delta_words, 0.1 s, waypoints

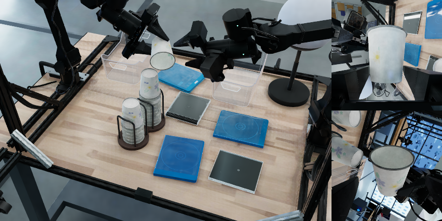R 48 580 898, -88 34 33, -42 -89 -20, 80. L -17 592 959, 83 47 -31, -45 88 12, 60. Camera 917, 0 66 75, 100 0 0

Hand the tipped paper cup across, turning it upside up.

R left 6 away 2 tipaway 0 L right 0 tipaway 0 close 2
